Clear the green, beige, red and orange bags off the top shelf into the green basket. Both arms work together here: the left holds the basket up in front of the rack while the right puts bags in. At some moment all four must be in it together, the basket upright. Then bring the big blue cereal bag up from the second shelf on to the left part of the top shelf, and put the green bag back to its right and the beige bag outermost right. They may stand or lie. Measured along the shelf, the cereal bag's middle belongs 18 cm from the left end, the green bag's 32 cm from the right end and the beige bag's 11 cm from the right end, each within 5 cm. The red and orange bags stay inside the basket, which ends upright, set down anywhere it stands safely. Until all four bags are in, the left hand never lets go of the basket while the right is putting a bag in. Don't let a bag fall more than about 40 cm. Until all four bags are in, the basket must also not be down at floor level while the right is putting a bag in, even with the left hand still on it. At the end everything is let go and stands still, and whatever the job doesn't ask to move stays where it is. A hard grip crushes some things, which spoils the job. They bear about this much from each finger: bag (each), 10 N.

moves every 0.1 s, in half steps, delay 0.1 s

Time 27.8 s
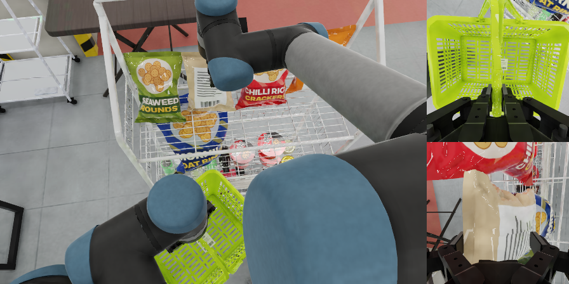C565 R498657379498597524509524403085 L486666271500600500571500570011

R500488484492500500500
R501484480490500500500
R500484484490500500500
R499484485492500500500
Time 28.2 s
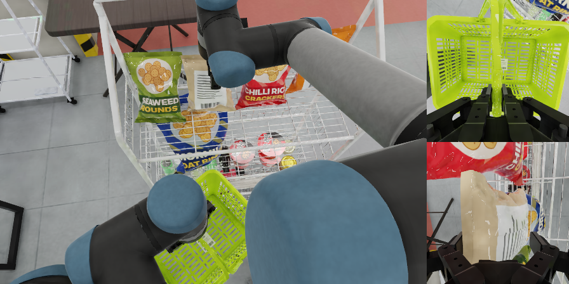C565 R499656375498598518509518402085 L486666271500600500571500570011

R499484489
R500484490496500499500
R500486490494500499500
R500488490492500498500
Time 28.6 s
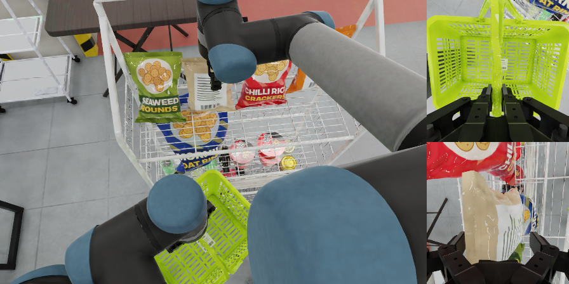C565 R499655373499599513509513401085 L486666271500600500571500570011

R498488491494500501500
R498488491
R498490493496500501500
R499490494
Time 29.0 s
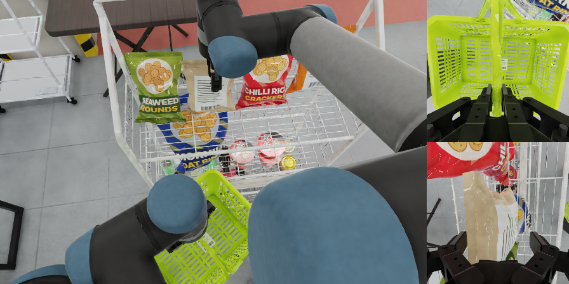C565 R499654371499600509509509401085 L486666271500600500571500570011

R499490496496500499500
R499492494
R499492496496500499500
R499494496
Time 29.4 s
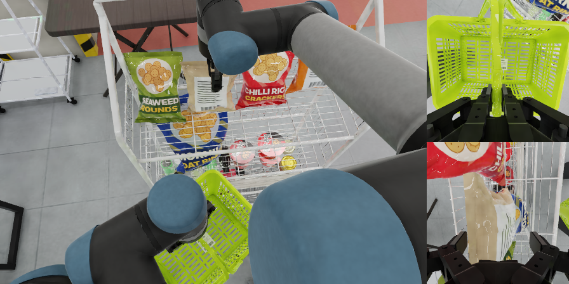C565 R499653369499600506509506401085 L486666271500600500571500570011

R499494496496500499500
R499494496
R497494495496500499500
R497494497
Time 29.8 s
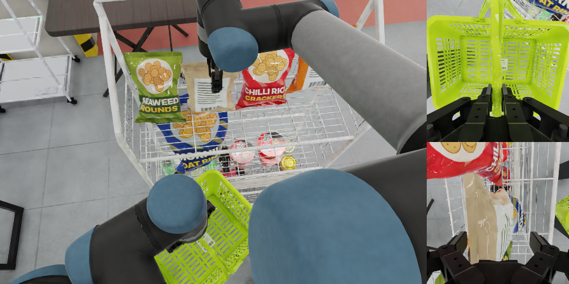C565 R499652368500600504509504400085 L486666271500600500571500570011

R497494497496500501500
R497494495
R499492496496500499500
R499494496
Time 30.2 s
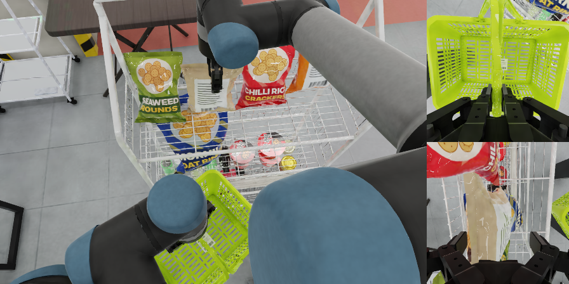C565 R499652367500600501509501400085 L486666271500600500571500570011

R499494498498500500500
R496496499
R496496499
R498496501
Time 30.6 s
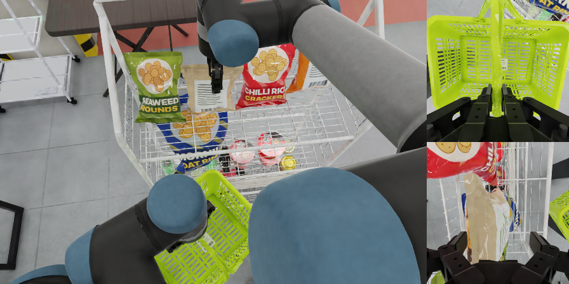C565 R499652367500600500509500400085 L486666271500600500571500570011

R498496501
R498496501
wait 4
R500508500500500500486
R500516500500500500486
R500522500500500500488
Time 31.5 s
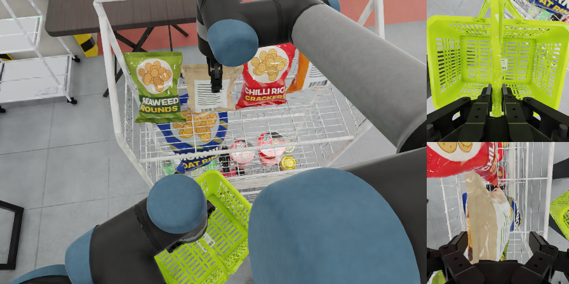C565 R499652367500600500509500400077 L486666271500600500571500570011

R500524498
R500526498
R501526496
R500524498
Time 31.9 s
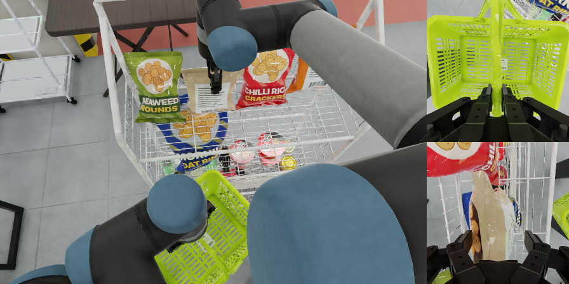C565 R499654367500600501509501400071 L486666271500600500571500570011

R501522496
R500522498
R501522496
R501520496
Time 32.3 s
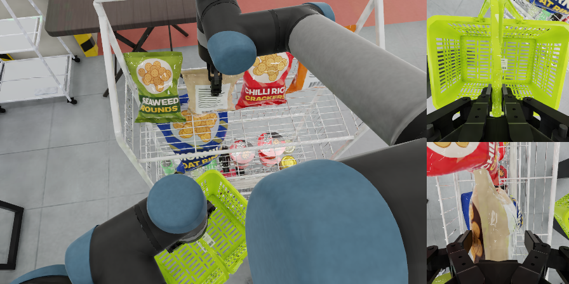C565 R499657367500600501509501400071 L486666271500600500571500570011

R501518496
R501518496
R501518496
R501518496
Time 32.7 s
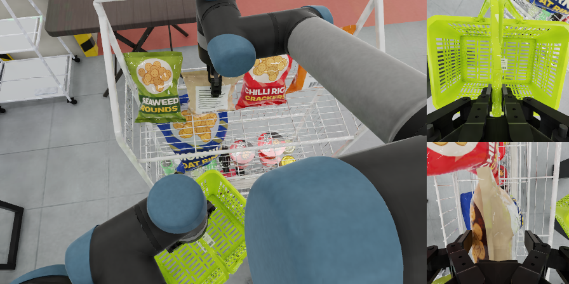C565 R499658367500600501509501400071 L486666271500600500571500570011

R501516496
R501516496
R501516496
R501516496
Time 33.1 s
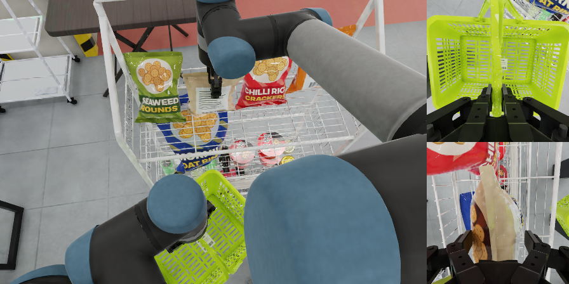C565 R499659367500600501509501400071 L486666271500600500571500570011

R501516496
R501516496
R501516496
R501516496
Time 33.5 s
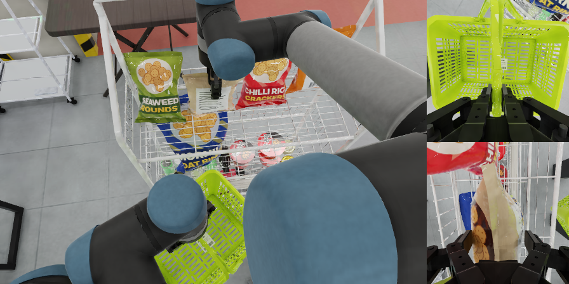C565 R499660367500600501509501400071 L486666271500600500571500570011

R501516496
R501516496
R501514496
R501512496
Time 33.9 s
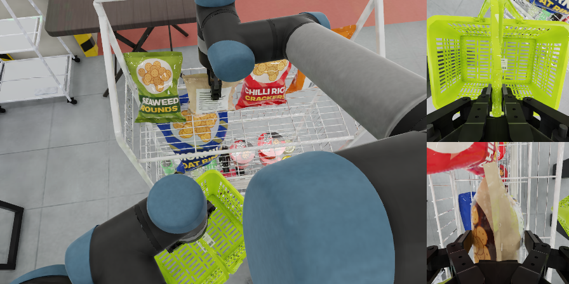C565 R499661367500600501509501400071 L486666271500600500571500570011

R501510496
R501510496
R500508498
R500506498
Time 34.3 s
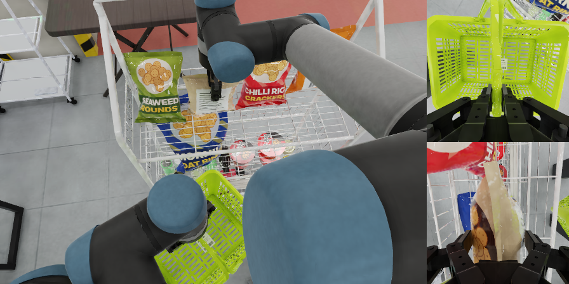C565 R499662367500600501509501400071 L486666271500600500571500570011

hold
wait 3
R500504500
R500506500
R500508500
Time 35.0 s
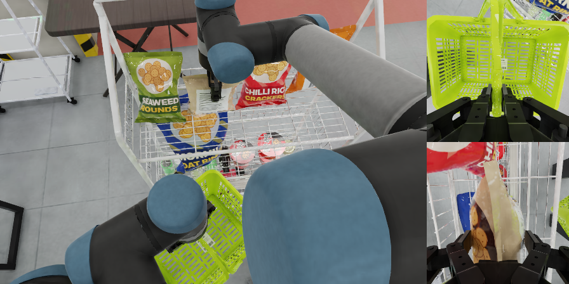C565 R499663367500600500509500400071 L486666271500600500571500570011

R500508498
R500508498
R501506496
R501506496
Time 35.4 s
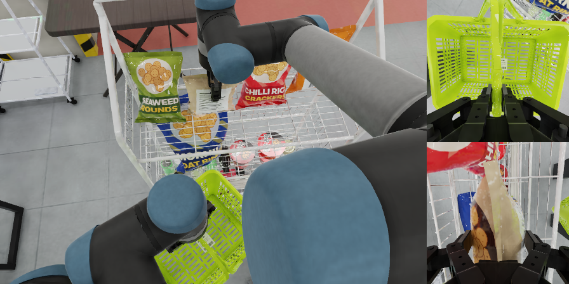C565 R499663367500600501509501400071 L486666271500600500571500570011

R501506496
R501506496
R501506496
R501506496
R501506496
R501506496
R501506496
R501506496
R501506496
R501506496
R501504496498500500492
R501502496498500500492
R501504496498500500493
R501504496
R501504496
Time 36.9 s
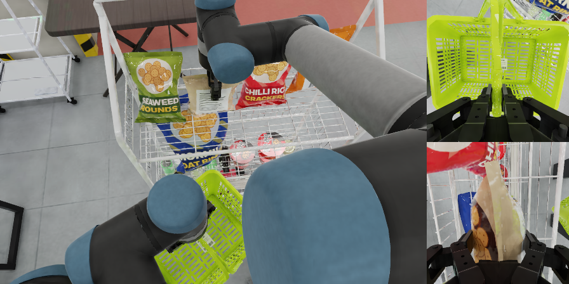C565 R499663367500600501509501400064 L486666271500600500571500570011

R501504496
R501504496
R501504496
R501504496
R501504496
R501504496
R501504496
R501504496
R501504496
R501504496
R501472486
R506398460
R510332433
R510338434
R505410464
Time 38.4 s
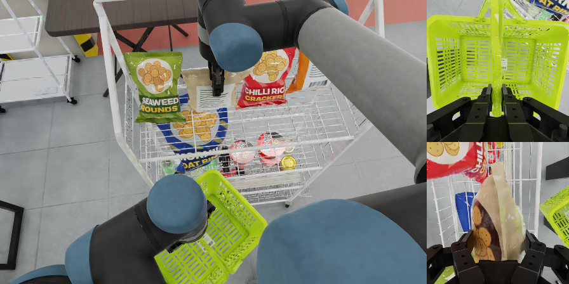C565 R500645359500600499509499400064 L486666271500600500571500570011

R500470492
R500490502
R500490502
R500492502
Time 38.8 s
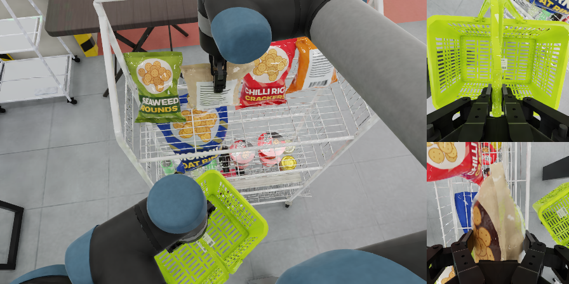C565 R501638356500600500509500400064 L486666271500600500571500570011

R500496502
hold
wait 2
R502500492498504501500
R506506468495512503500
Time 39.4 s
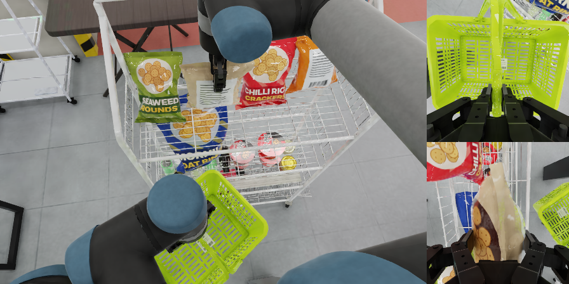C565 R501637356500600500509500400064 L486666271500600500571500570011

R512514435490526506500
R519524400488540507500
R521530373483554510500
R522538353479560509500
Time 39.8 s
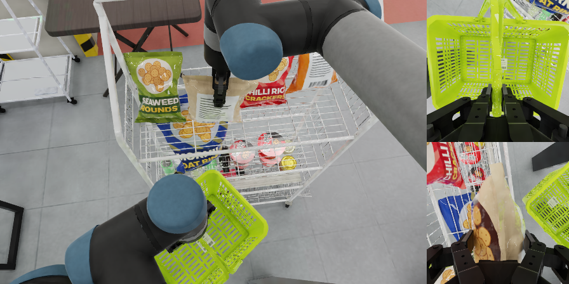C565 R502640344496600494491494401064 L486666271500600500571500570011

R520544342475564508500
R517550337473566508500
R514552343474564506500
R509552354476560504500
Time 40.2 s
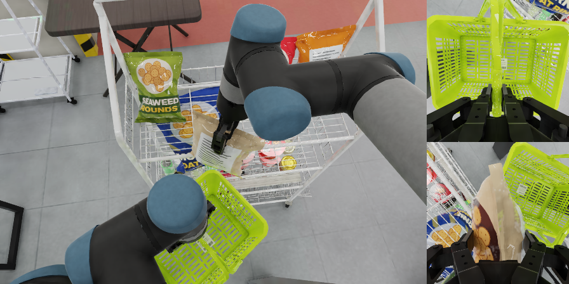C565 R506649311484597482449476417064 L486666271500600500571500570011

R506546376479550503500
R504538402481540503500
R503526439487524503500
R503514472494512501500
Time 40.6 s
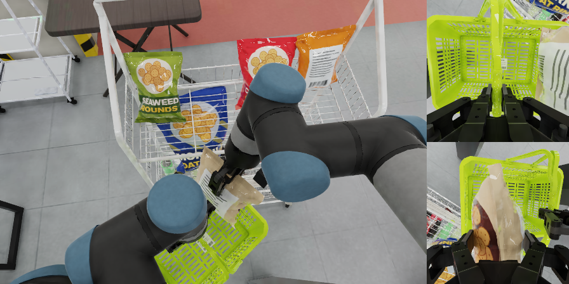C565 R506655294478595476432467435064 L486666271500600500571500570011

R502506492
R502504499
hold
hold
